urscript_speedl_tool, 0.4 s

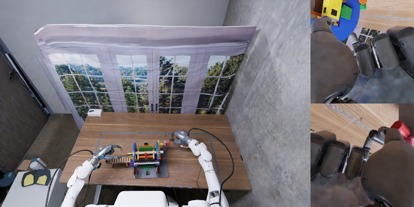R 132 1182 734, -27 95 16, 3 18 -98, 15, tips -68 -149 224, -67 -172 225, -35 -148 128, -15 -150 123, 1 -156 117. L -271 1116 581, 77 64 3, -4 0 100, 43, tips -61 144 221, -60 196 222, -27 155 120, -5 155 118, 13 161 109. Camera 1312, -1 71 70, 100 1 0

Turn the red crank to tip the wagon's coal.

speedl(in_tool([-0.008, 0.036, -0.029, 0.00, 0.00, 0.00]), a=5) # right
rq_move(255) # right
set_thumb([0.000, 0.000, 0.000]) # right
set_index([0.000, 0.000, 0.000]) # right
set_middle([0.000, 0.000, 0.000]) # right
set_ring([0.000, 0.000, 0.000]) # right
set_little([0.000, 0.000, 0.000]) # right
speedl(in_tool([0.000, 0.000, 0.000, 0.00, 0.00, 0.00]), a=5) # left
rq_move(135) # left
set_thumb([0.000, 0.000, 0.000]) # left
set_index([0.000, 0.000, 0.000]) # left
set_middle([0.000, 0.000, 0.000]) # left
set_ring([0.000, 0.000, 0.000]) # left
set_little([0.000, 0.000, 0.000]) # left
